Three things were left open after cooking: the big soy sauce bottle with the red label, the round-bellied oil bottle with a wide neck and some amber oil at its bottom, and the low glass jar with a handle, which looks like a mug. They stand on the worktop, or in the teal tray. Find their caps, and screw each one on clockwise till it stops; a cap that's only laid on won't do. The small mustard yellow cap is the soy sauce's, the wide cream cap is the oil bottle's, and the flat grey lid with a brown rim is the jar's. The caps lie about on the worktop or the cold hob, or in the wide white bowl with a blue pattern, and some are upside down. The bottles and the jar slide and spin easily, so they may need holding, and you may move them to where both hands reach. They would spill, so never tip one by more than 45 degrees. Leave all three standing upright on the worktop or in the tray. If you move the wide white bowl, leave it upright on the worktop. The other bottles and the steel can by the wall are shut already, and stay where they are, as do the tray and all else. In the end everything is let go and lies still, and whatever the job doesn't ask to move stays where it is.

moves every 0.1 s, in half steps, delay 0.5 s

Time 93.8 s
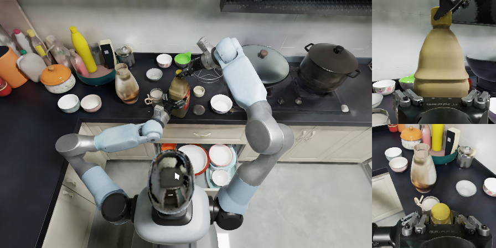C556 R497668439438570535548499588035e570625326 L500699442533508594594500467086e387702357

R500508496498500498526
R500504500498500500510
R500502500
hold
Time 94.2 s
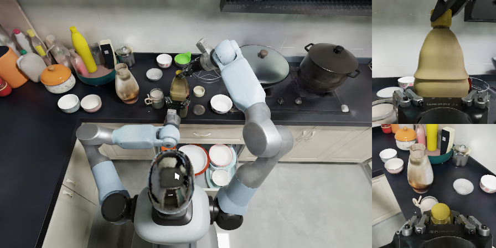C556 R497669439440571538552499585037e568623324 L500699441510508599599500490086e400700368

hold
hold
hold
hold
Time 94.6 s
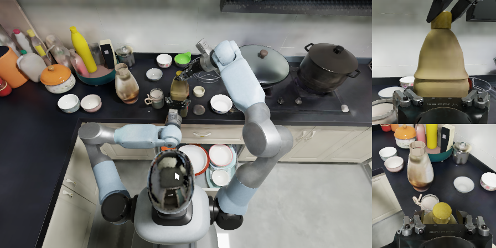C556 R497670439440571536552500585064e568623324 L500699442510508599599500490086e401700368

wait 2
R500500500505494506500 L504500500500518498490
R498498500507488511500 L506500499500534498490
R500504498505486514500 L498500496500536500490
R496506496505486514500 L498500496500536500490
R498504496505486516500 L498500496500536500490
R498504496505486516500 L498500498500536500490
R498504498505486514500 L496500500500536500490
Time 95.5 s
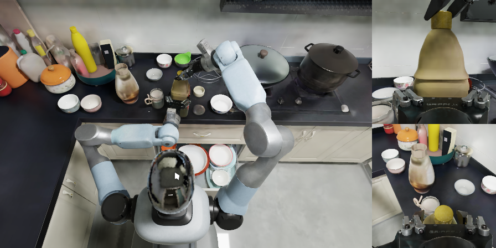C556 R497669439436568536549499587064e571624325 L501699442523508597597500477086e394701363

R496502496505484514500 L492500503500534500490
R498500498503486516500 L492500505500534500490
R500500502503486516500 L493500507500534500490
R498498500505486516500 L493500507502534500490
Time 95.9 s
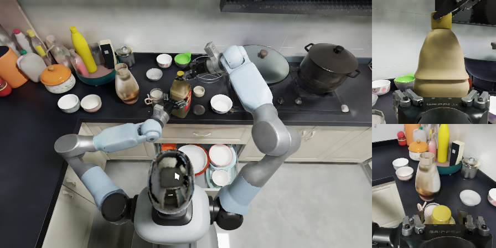C556 R497669439426558532540499592064e578628327 L503699440550509586586500449086e379702350

R498498502503486516500 L493500507502534498490
R498498500503486516500 L489502509500534500490
R500498502504486518500 L487502511500534500490
R500496500502486518500 L491500511500532500490
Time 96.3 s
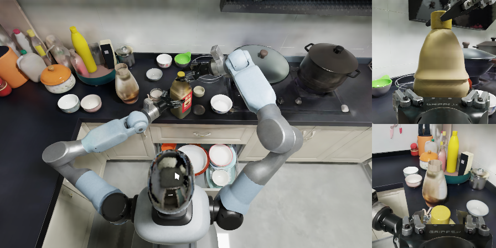C556 R496669438417549525529500596064e583632332 L504699439573509568568500427086e372703342

R500498502501488516500 L493500511500534500490
R498496502501486516500 L495500508500536500490
R500496502502486518500 L495500508500534500490
R502498504501494510460e514528521 L495500508500518500490
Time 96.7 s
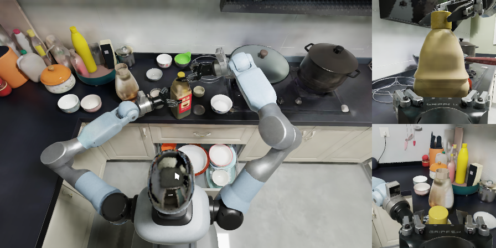C556 R496669438409538517518500598064e586638337 L504699438589508544544500410086e373703343

R502500502500500504460 L497500510
R498492500502500502460 L499500506
R498500500500500500465 L496502504
R500498500500500500467 L496502504
